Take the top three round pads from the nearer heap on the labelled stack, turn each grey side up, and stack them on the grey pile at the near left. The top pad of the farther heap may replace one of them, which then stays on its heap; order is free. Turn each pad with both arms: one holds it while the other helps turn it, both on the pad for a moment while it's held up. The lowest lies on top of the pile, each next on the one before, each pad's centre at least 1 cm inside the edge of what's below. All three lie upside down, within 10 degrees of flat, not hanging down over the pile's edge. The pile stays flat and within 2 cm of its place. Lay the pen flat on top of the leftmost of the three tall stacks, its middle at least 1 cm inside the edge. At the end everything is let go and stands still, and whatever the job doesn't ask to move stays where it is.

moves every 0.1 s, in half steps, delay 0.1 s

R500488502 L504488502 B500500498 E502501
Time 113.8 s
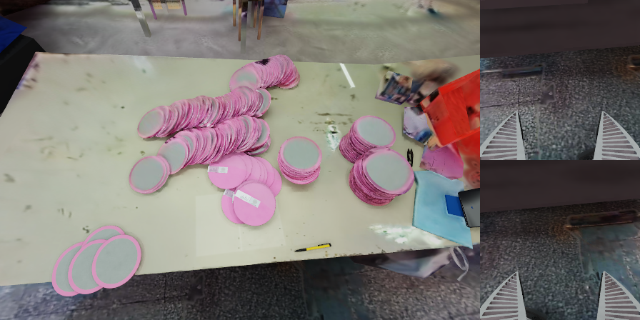C563 R576741144499588548600502498119e561635029 L455741150501587549600500498119e444634031 E500530

R500476504504498500500 L506476506504502500500
R498444508510498500500 L516448510508504500500
R498422508512496500500 L522426511512504500500
R496394510514494500500 L529396517514506500500
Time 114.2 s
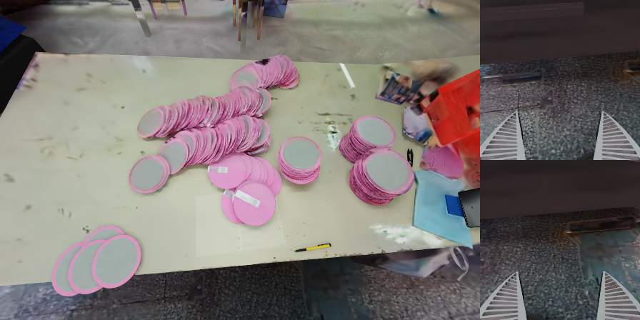C563 R576733147499585552600502498119e561634026 L457733152502585553600500497119e444634029 E500530

R496378512518494499500 L531380519516506500500
R494368514520494499500 L533370523518506499500
R494366514518494501500 L533370521518506499500
R494364514518492501500 L533370521520508499500
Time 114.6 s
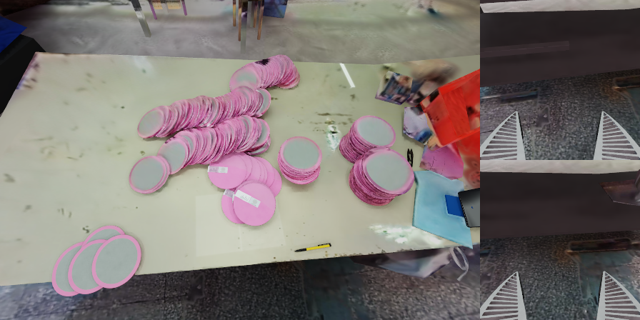C563 R575707151497578563600501502119e563633018 L464708157505578562600500492119e445633023 E500530

R496364516520494499500 L531370523520508499500
R496368516520494499500 L533372523518508497500
R494370516520494501500 L533370525518506497500
R496390514516494502500 L531384523516506498500
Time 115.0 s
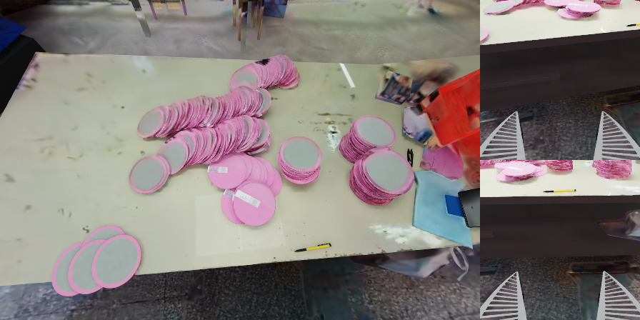C563 R575680155495568573600501507119e566633015 L471682162510569572599499487119e444633022 E500530

R494410510512494502500 L525398521514506498500
R496442508508496500500 L516430514510504498500
R496462508506498500500 L514452510508502498500
R498482504 L508480504
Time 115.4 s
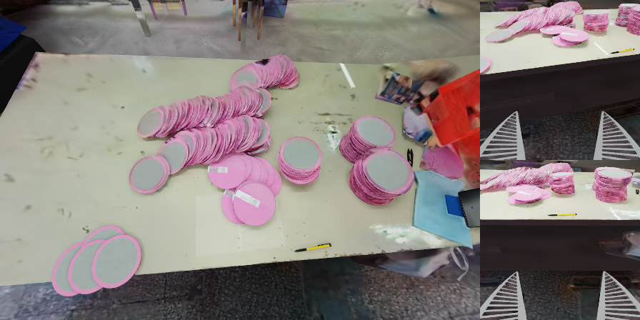C563 R574665157492562578600501509119e568633015 L475664166513562578599499484119e444633025 E500530

R498492502 L504494502
R498498502
hold
R498498502
R498498502
hold
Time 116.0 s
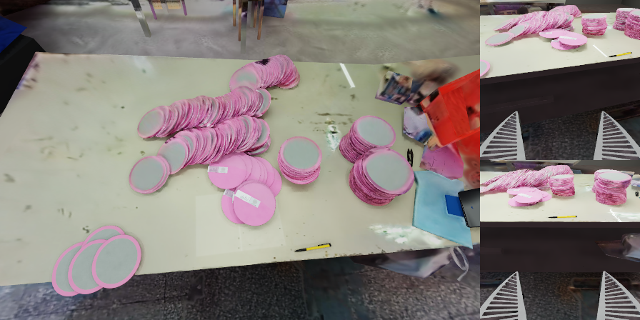C563 R574663157492562578600501510119e568633016 L476662166514561578599499484119e444633026 E500530

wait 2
B505500501
B510500503
B515501504
B519501504
B521501505
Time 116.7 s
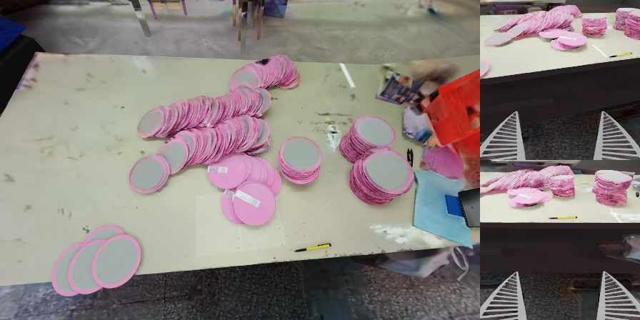C563 R574663159492561578600501510119e568633017 L476662168514561578599499484119e444633027 E500530

B521501505
B521501505
B521501505
B521501505
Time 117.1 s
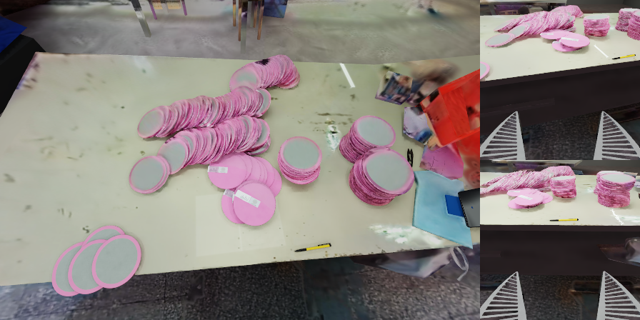C563 R573663164491561578599501511119e569633023 L475662172513561578599499485119e444633031 E500530

B522502506
B522502505
B522502505
B522502505
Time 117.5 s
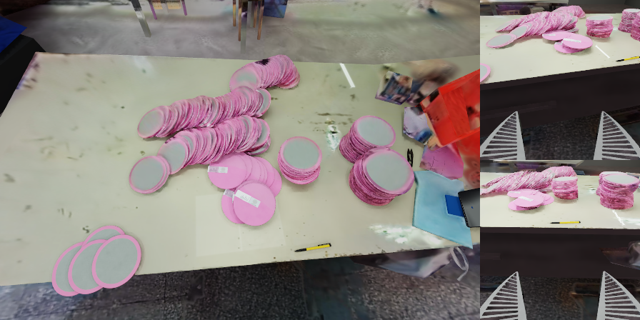C563 R572663170490561578599501512119e569633028 L474662176512561578599499486119e445633035 E500530

B522502506
B522503506
B522503506
B522503505
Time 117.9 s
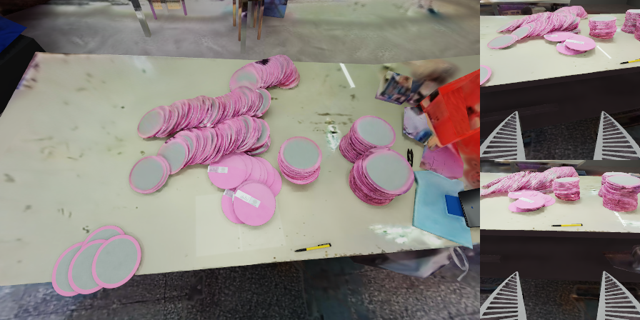C563 R571663176489561578599501513119e569633034 L472662182511561579599499487119e445633040 E500530

B522503505
B522503505
B522503505
B521503505
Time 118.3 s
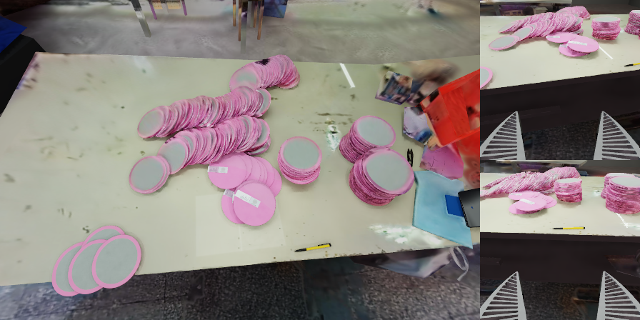C563 R569663181489561578599501514119e569633039 L471662185511561579599499488119e445633043 E500530

B521502506
B521502506
B522502506
B522503506
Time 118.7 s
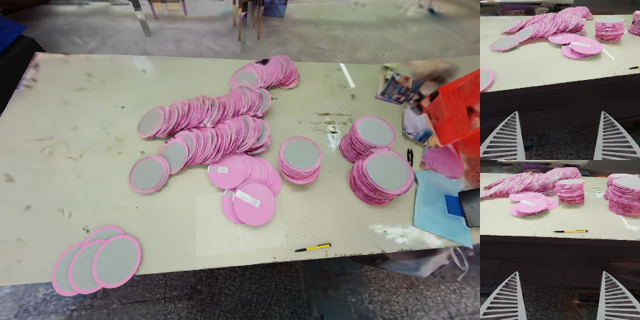C563 R568663186488561578599501515119e569633044 L469662190510561579599499489119e445633047 E500530

B522503505
B522503505
B522503505
B522503506
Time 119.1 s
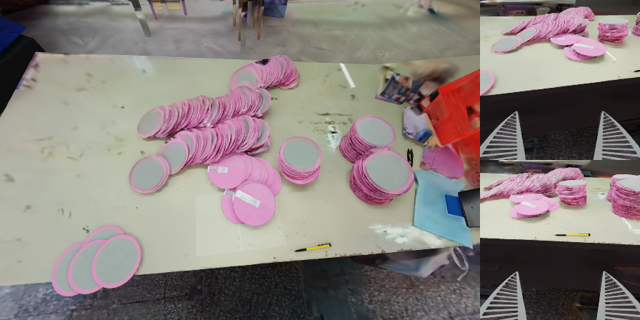C563 R566663191487561578599501516119e569633050 L468662194509561579599499490119e445633052 E500530

B522503505
B522503505
B522502505
B522502506
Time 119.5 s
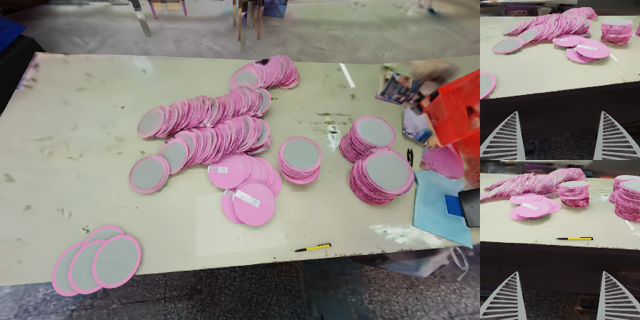C563 R565663197486561578599501517119e569633055 L466662199508561579600499491119e444633056 E500530

B522502506
B522503506
B522503505
B521503505
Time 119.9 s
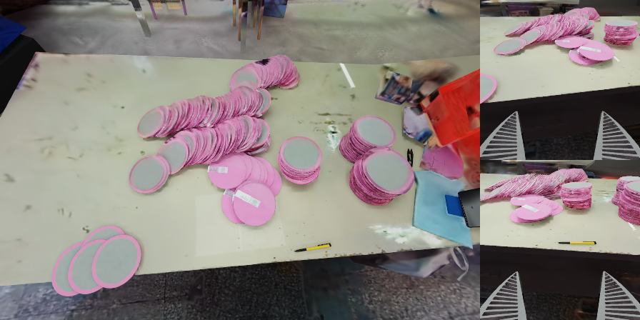C563 R563663202485561577598501518119e569633061 L464662203507561579600499492119e444633060 E500530

B521503505
B521502505
B522502505
B522502506
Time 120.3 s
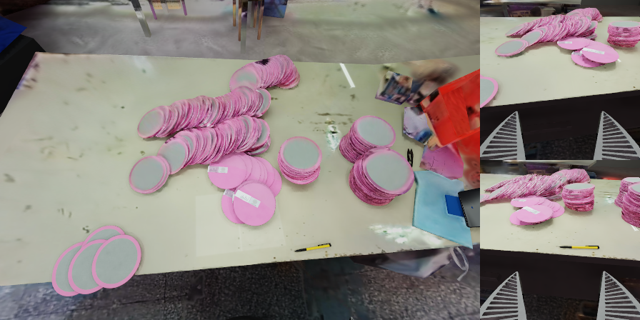C563 R561663208485561577598501519119e569633066 L463662207506561579600499493119e444633064 E500530

B522503506
B522503506
B522503505
B522503505
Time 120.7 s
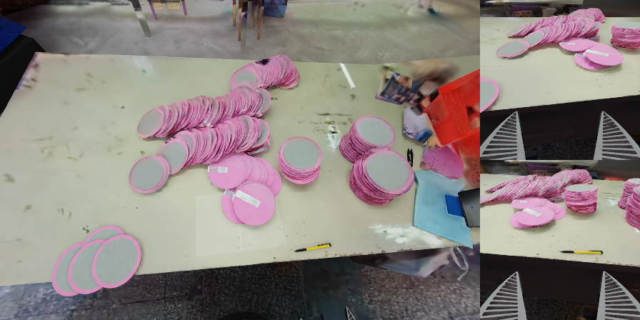C563 R559663213484561577598501520119e568633071 L461662211505561579600499494119e444633068 E500530

B522503505
B522502505
B522502506
B522502506
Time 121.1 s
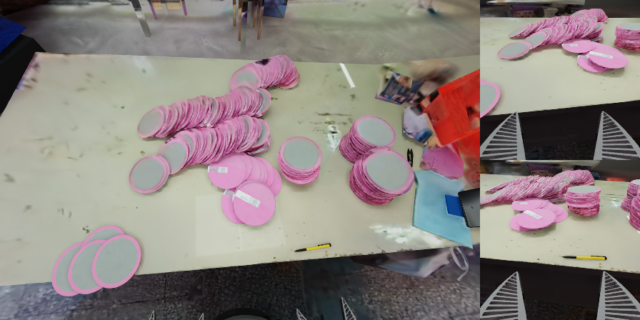C563 R557663218483561577598501521119e568633077 L459662216505561579600499495119e443633072 E500530

B522503506
B522503505
B522503505
B522503505
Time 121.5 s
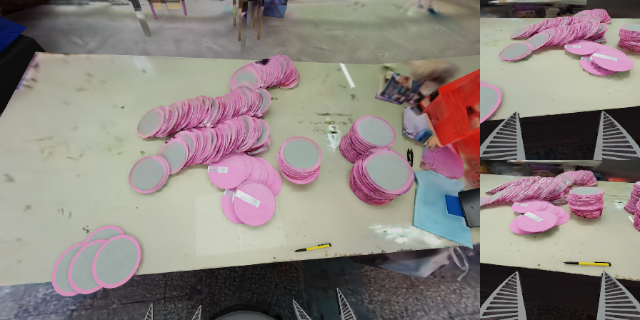C563 R555663224482561577598501522119e567633082 L457662220504561579600499496119e443633076 E500530

B522502505
B522502506
B522502506
B522503505
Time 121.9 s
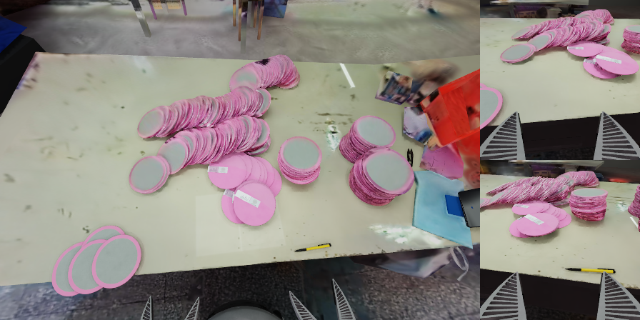C563 R553663229481561577597501523119e567633088 L455662224503561579600499497119e442633080 E500530

B522503505
B522503505
B522503506
B522502506
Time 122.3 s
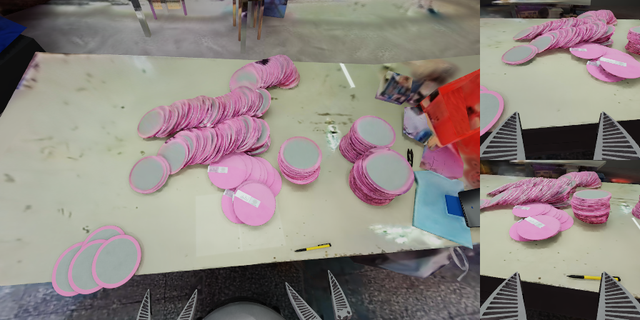C563 R551663234480561576597501524119e566633093 L453662228502561579600499498119e442633085 E500530

B522502506
B522502505
B522503505
B522503505
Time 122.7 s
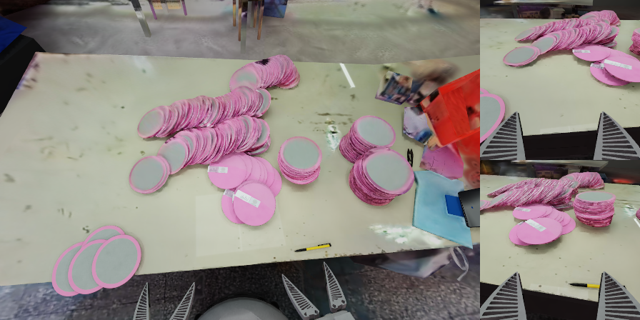C563 R549663239480561576597501525119e566633099 L451662233501561579600499499119e441633089 E500530

B522503505
B522503506
B517502504
B512502503
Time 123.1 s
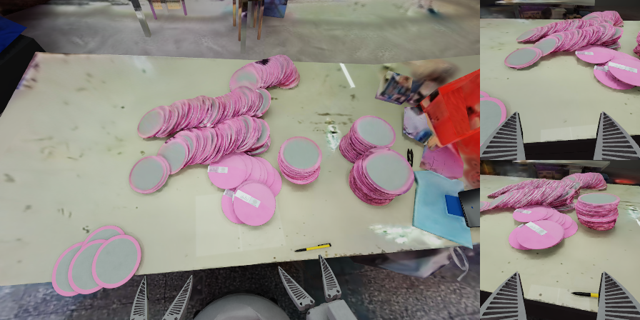C563 R547663245479561576596501526119e565633104 L449662237500561579600499500119e441633092 E500530

B507502501
hold
hold
hold
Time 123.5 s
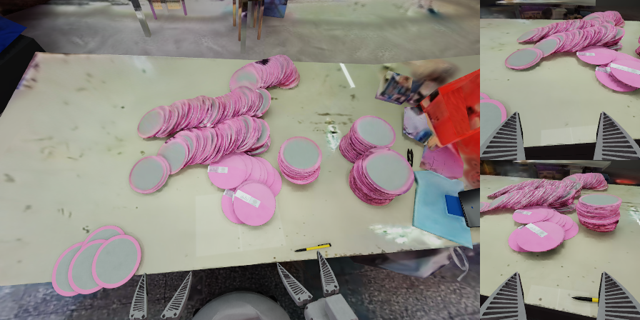C563 R546663246479561576596501526119e565633106 L448662238500561579600499501119e441633094 E500530

hold
R506502501500492500460
R514504502498486500460
R531510506496468497460
R543512510496454497461
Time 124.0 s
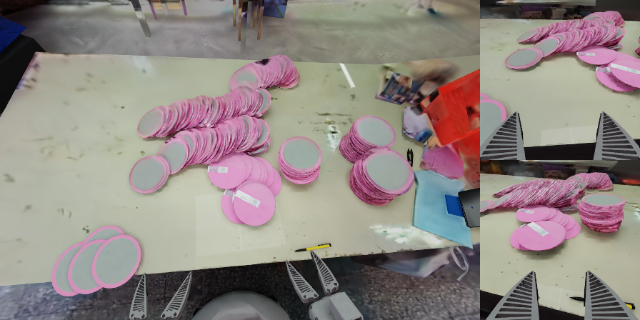C563 R548664247472562573594502534070e573632108 L448662238500561579600499501119e441633094 E500530

R563516513499438496469
R571522512497428495493
R587528512495424491500
R590522519497424490500
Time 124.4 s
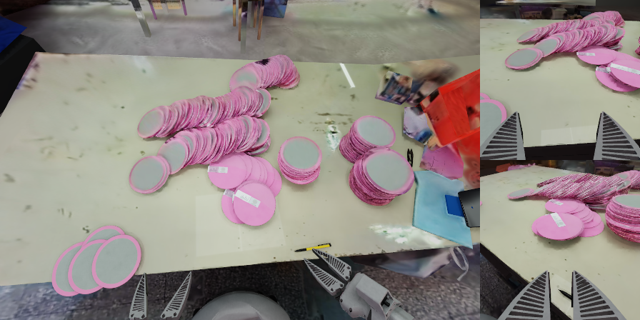C563 R559668248443564552570503572033e601625121 L448662238500561579600499501119e440633094 E500530

R587526524501428490500
R589526531503432492500e527430678
R578528533505448493500e517424662
R575522541507460495500e512408657
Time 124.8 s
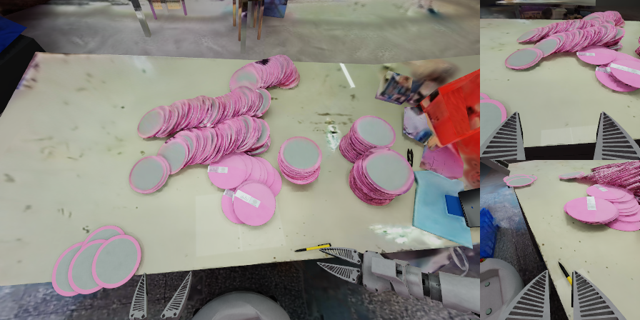C563 R570678248428567518529505596034e613613147 L448662238500561579600499501119e440633094 E500530

R565510541509478495500e504428614
R561504541511488493500e496448584
R553490542511496493500e499464552
R529476540510500497500
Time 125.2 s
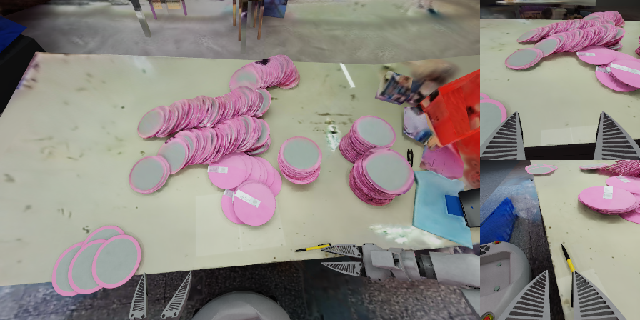C563 R577684249427568507514504599034e614604164 L448662238500561579600499501119e440633094 E500530

R506488517
R496498501
R492502499
R494502497
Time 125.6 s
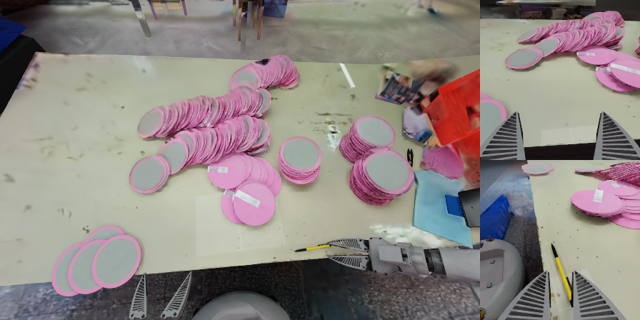C563 R580681253428568510514501599034e613602167 L448662238500561579600499501119e440633094 E500530

R496504497
R496502499
R496502499
hold
hold
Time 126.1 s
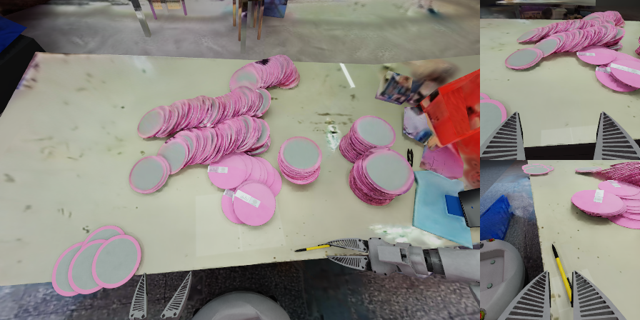C563 R579682253427568510514501599034e613602167 L448662238500561579600499501119e440633094 E500530

hold
hold
R494504501
R486508502
R469518504498502500500
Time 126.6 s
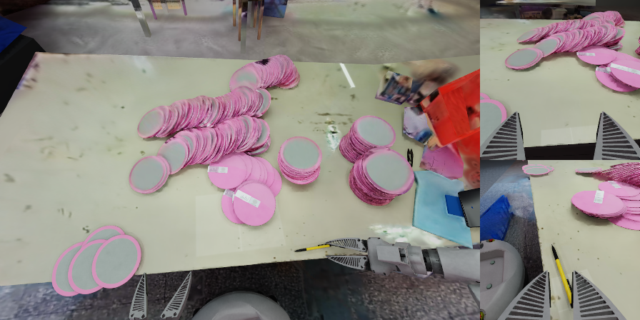C563 R578681254427568510514501599034e613602167 L448662238500561579600499501119e440633094 E500530

R455528504
R454532499498502500500
R460532498e505500493
R477532495e502498498
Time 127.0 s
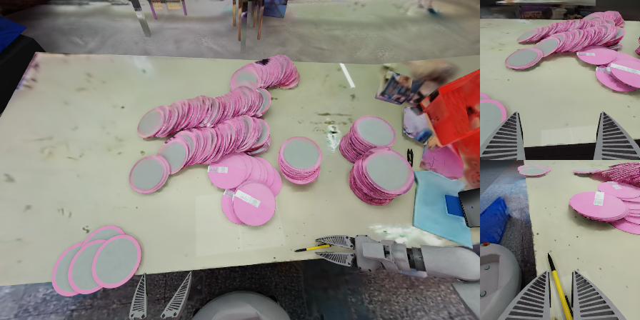C563 R570686255427568510516502599034e613603166 L448662238500561579600499501119e440633094 E500530

R494508513
R502504512
R497510504
R500508502500500498495
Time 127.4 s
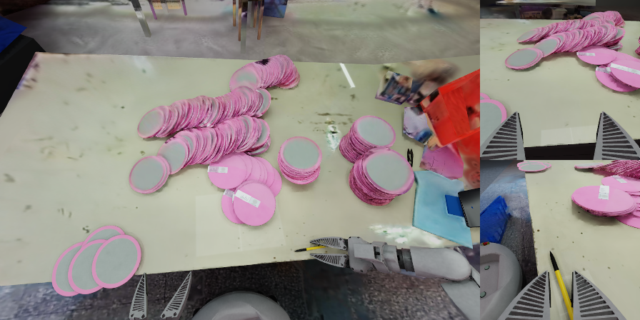C563 R568690255427568511516502599034e612604166 L448662238500561579600499501119e440633094 E500530

R500504500500500498495
R502502500500500498493
R508504499500500498493
R508504499500500498493
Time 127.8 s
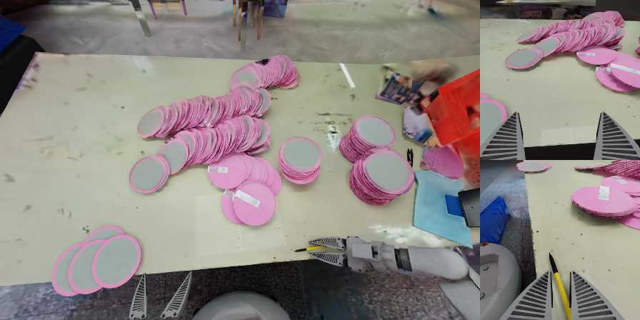C563 R567690255427568511516501599025e612604167 L448662238500561579600499501119e440633094 E500530

R506504499500500498493
R504504499500500500493
R504502499500500500493
R498502498500500500494
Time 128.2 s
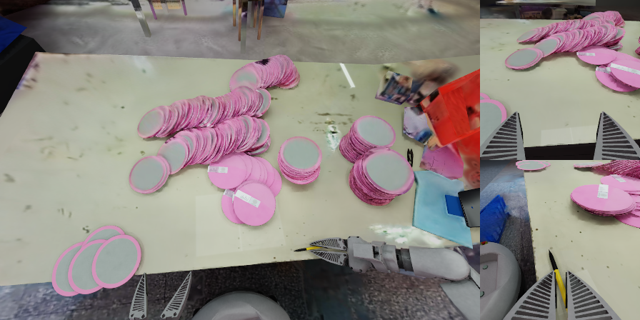C563 R568690255428568511517501599014e612604166 L448662238500561579600499501119e440633094 E500530

R496500497500500500495
R504502499498500500495
R504502501500500500495
R498502502500500500495
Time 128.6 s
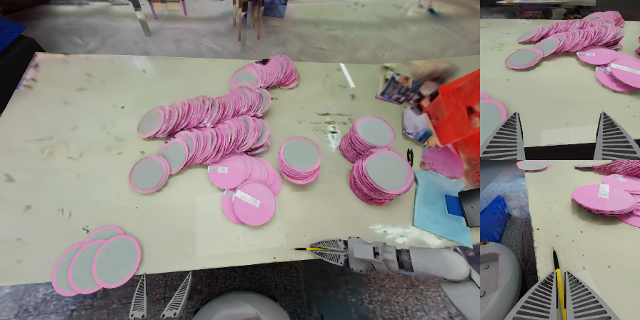C563 R568690255428568511516501599011e612604166 L448662238500561579600499501119e440633094 E500530

R496500501500500500507
hold
hold
hold
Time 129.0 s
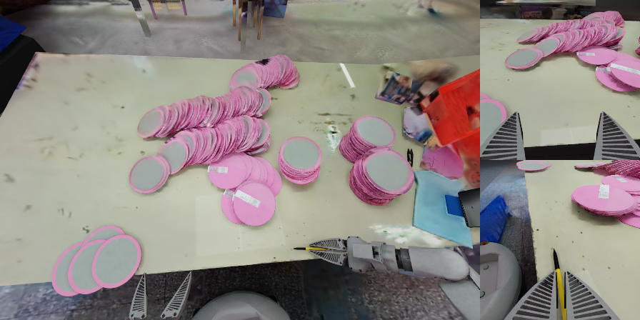C563 R568690255427568511516501599011e612604166 L448662238500561579600499501119e440633094 E500530

R502488500
R502476500
R502442502
R501414504
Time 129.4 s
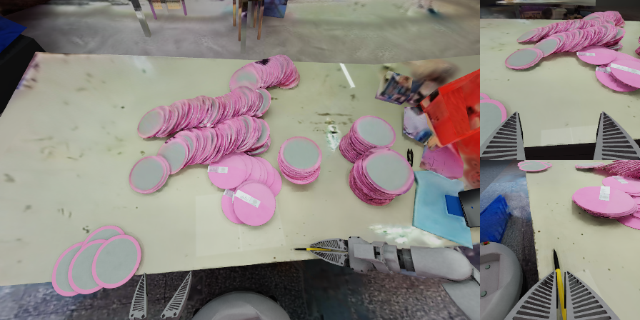C563 R568687255428568510516502599011e615601165 L448662238500561579600499501119e440633094 E500530

R504386515500506500500
R504370527500510498500
R502378557500522498500
R500390587500532498500
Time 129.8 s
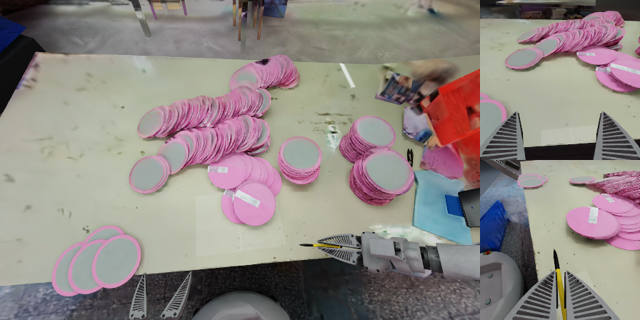C563 R567666259429569514521502598011e623591162 L448662238500561579600499501119e440633094 E500530

R494424614500544498500
R491446636501550496500
R484470641498552498500
R474478644500552500500e442542565
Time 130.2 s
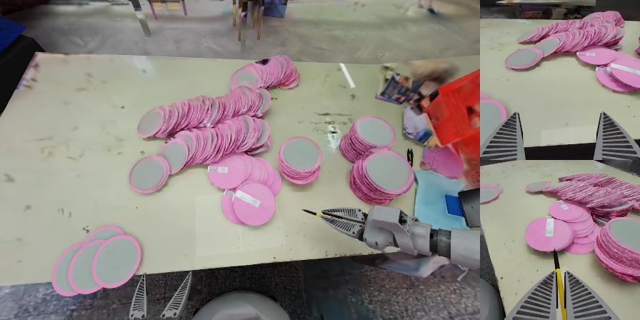C563 R569654282439571535551501586011e623587166 L448662238500561579600499501119e440633094 E500530

R472486641500552502500e425548576
R473508632496552501500
R470500637496550501500
R466484643498550502500
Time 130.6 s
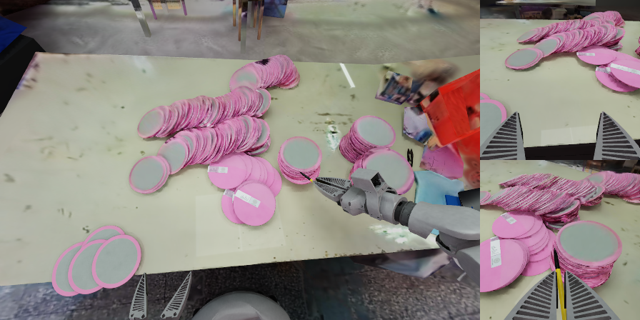C563 R568654309459573555580500560011e608593180 L448662238500561579600499501119e440633094 E500530

R463492630500546502500
R464500614500540502500
R468516582499526504500
R470520558499516504500
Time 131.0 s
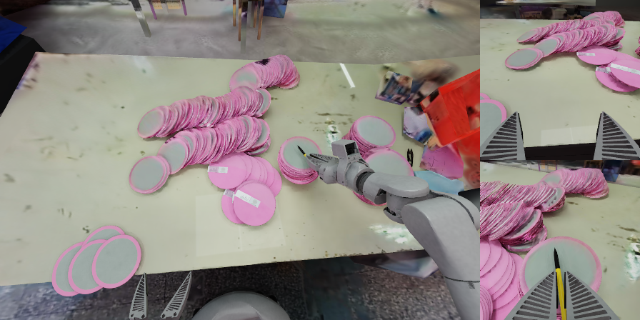C563 R565657332478574564595501532011e585593196 L448662238500561579600499501119e440633094 E500530

R481518534502508502500
R481510518
R491508507
R493508503
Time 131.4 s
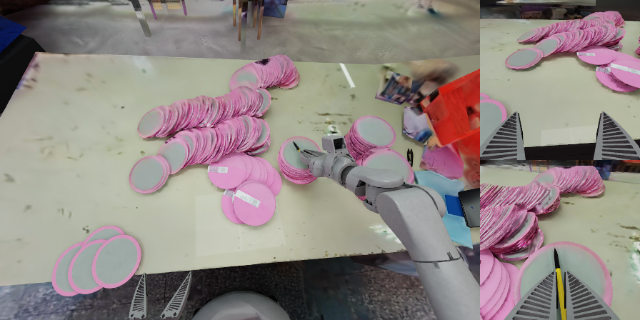C563 R563661338481574565596501527011e575590201 L448662238500561579600499501119e440633094 E500530

R494506501
R494506501
R494504501
R492502501
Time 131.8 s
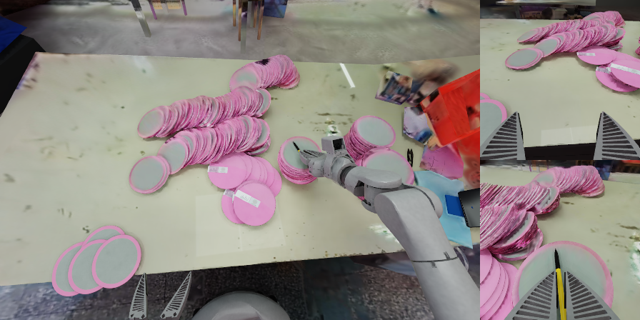C563 R563662338481573565596501527011e574590201 L448662238500561579600499501119e440633094 E500530

R492500499
R494500499
R496502499
hold
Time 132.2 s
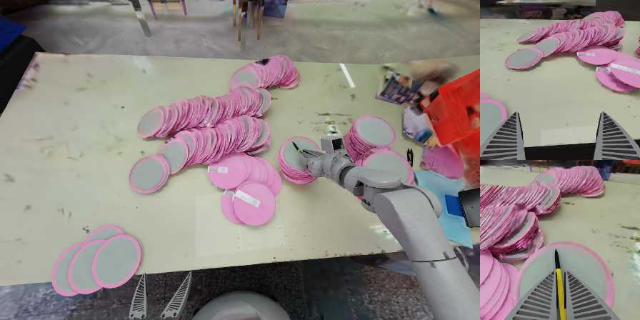C563 R563662338481573565596501527011e574590201 L448662238500561579600499501119e440633094 E500530

R496500499
hold
hold
hold
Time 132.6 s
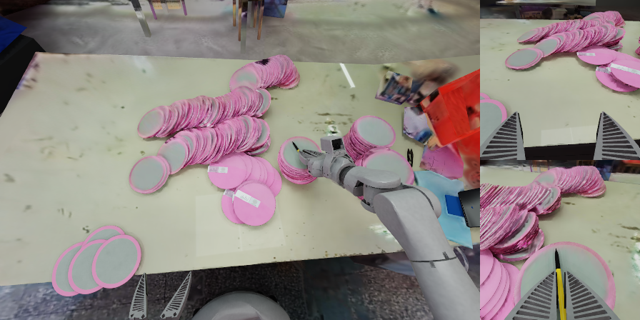C563 R562662338480573565596501527011e574591201 L448662238500561579600499501119e440633094 E500530

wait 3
R500500500500500500514
R500500500500502500514
R502500500500502500509
hold
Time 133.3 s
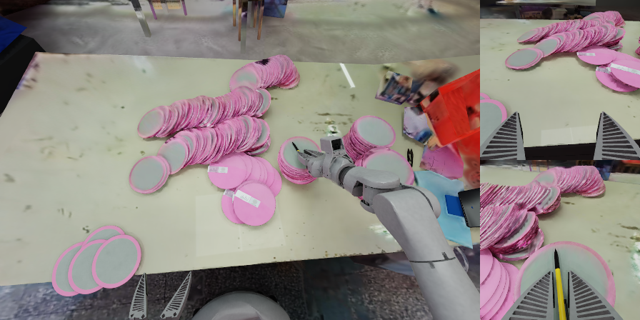C563 R562662338481573565596501527022e574591201 L448662238500561579600499501119e440633094 E500530

hold
hold
R500490502
R500482502
R498464498502498498500 L507500507500502500460
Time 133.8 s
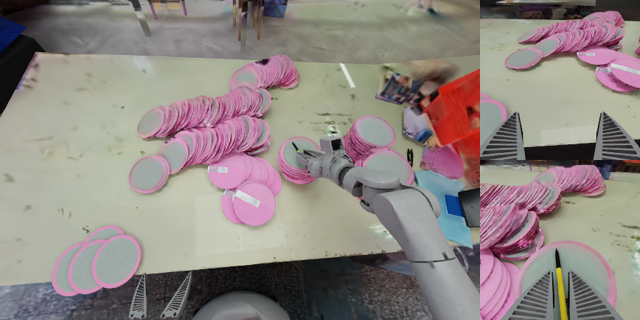C563 R562662338481574565596502527022e575591200 L448662238500561579600499501119e440633095 E500530

R499448494505496495500 L516500514500504500460
R493468467510486487500 L536500533502508500460
R486492445517478480500 L551500550502512500460
R476510414525468469500 L566496572506516501460
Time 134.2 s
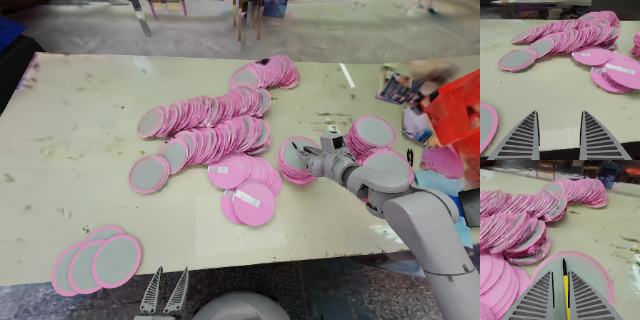C563 R557652333479569569593493536022e586596193 L455663244504561579600499496042e440634101 E500530

R466514396532460462500 L579494586506518501460
R464514386535458456500 L586494593508518499474
R462516381537460453500 L587490595508518499494
R458516381539462451495e580512392 L590490594508520499500
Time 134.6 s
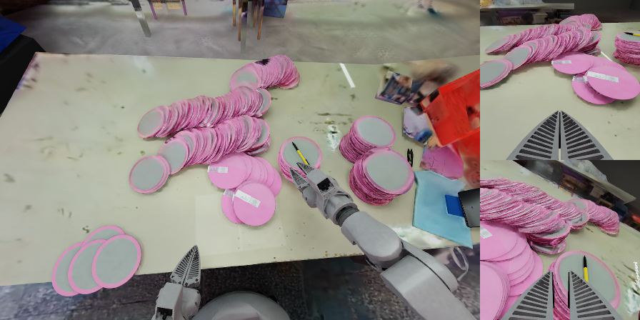C563 R549652313476557578573457553022e605605173 L471664260514558580599500484000e439635116 E500530

R455516380539464451495e567502402 L590488594506520499500
R449526378537466451493 L588490593507520497500
R449526379537468451495 L587488595508520497500
R450528384539472451500 L586488593508518497500
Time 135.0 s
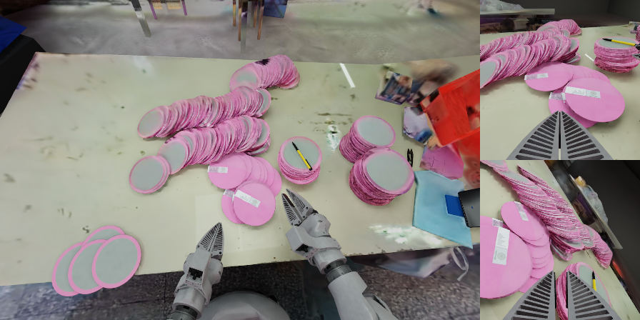C563 R540655293475544586543426551015e615606158 L487664275524556580596499472000e439633131 E500530

R451534388542474449500 L584488589507518497500
R454532398537480455500 L572488573507516497500
R456524411534484460500 L558486561506512499500
R466514439526490471500 L537490538504508499500
